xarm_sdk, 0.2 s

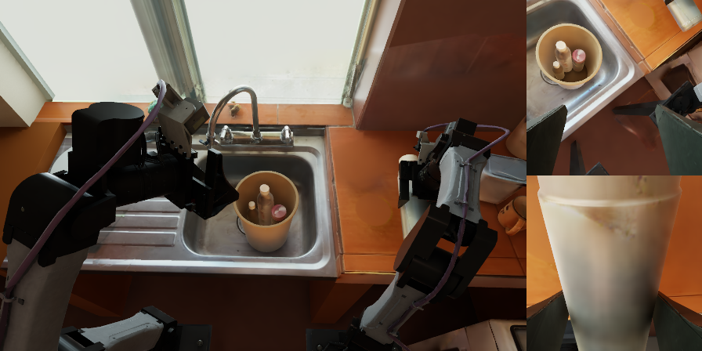R 325 -392 142, 21 -1 -98, -12 -99 -2, 72. L 203 70 421, 58 -63 -51, -60 -76 25, 84. Camera -81 -29 872, 55 4 -83, 4 -100 -2
right.set_servo_cartesian([325.1, -392.0, 142.4, -179.0, -12.3, -7.1])
right.set_gripper_position(699)
left.set_servo_cartesian([202.7, 69.9, 420.9, 153.6, -55.0, -16.5])
left.set_gripper_position(818)

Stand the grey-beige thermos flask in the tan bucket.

right.set_servo_cartesian([332.8, -395.1, 163.0, -180.0, -15.4, -6.9])
right.set_gripper_position(299)
left.set_servo_cartesian([202.7, 69.9, 420.9, 153.6, -55.1, -16.6])
left.set_gripper_position(822)
